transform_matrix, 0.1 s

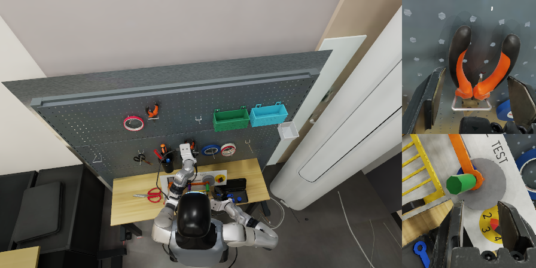R 252 -77 211, 75 56 -34, 60 -37 71, 31. L 449 62 345, 97 4 -25, 4 -100 -1, 61. Camera -149 -17 1328, 57 2 -82, 4 -100 0
right matrix: -0.278 0.596 0.753 0.252 0.739 -0.368 0.564 -0.077 0.614 0.714 -0.338 0.211; gripper: 0.031
left matrix: 0.245 0.036 0.969 0.449 0.003 -0.999 0.037 0.062 0.969 -0.007 -0.245 0.345; gripper: 0.061

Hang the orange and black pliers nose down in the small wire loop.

right matrix: -0.278 0.597 0.753 0.252 0.739 -0.368 0.565 -0.077 0.614 0.713 -0.338 0.211; gripper: 0.020
left matrix: 0.251 0.037 0.967 0.449 0.000 -0.999 0.038 0.062 0.968 -0.010 -0.251 0.345; gripper: 0.075
